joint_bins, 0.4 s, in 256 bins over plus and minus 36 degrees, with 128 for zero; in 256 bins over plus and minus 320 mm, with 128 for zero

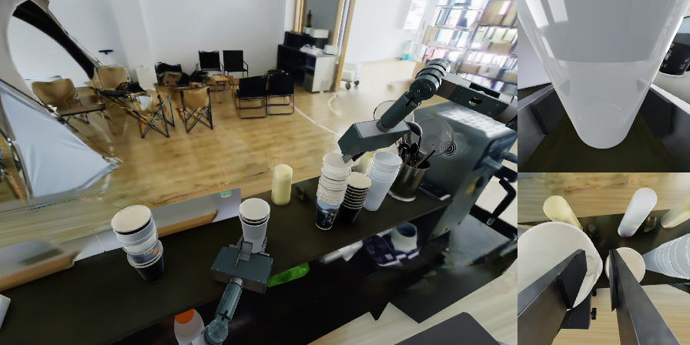R joints 10 26 5 -96 80 77 33, 599 -489 271, 51 0 -86, 0 -100 0, 22. L joints -103 -110 155 -51 105 32 -114, 585 -181 35, 81 -58 -7, -58 -81 0, 62. Torso joints 275. Base. Head -20 35. Camera 99 -19 654, 77 -28 -58, -33 -94 1

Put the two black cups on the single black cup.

132 128 130 130 130 135 126 70 128 128 128 128 128 128 128 190 128 128 128 128 128 128
